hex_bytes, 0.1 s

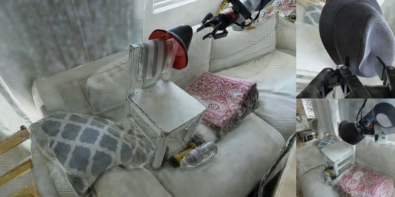R 233 368 831, -87 32 -37, -48 -42 77, 46. Camera 865, -3 68 73, 100 5 0

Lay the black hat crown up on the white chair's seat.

7FC80281E81580580F76A
